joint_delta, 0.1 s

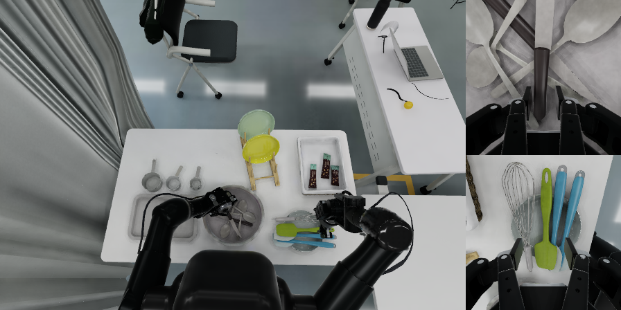R joints 107 -39 -67 94 -126 4 27, 290 -341 158, 0 0 -100, -100 -4 0, 59. L joints -78 -8 31 -52 -15 -1 36, 363 44 30, 8 -8 -99, -52 84 -11, 30. Camera 75 -9 1268, 41 2 -91, 4 -100 -1

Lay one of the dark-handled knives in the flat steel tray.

R500500500500500500500501 L499489512511491495494499
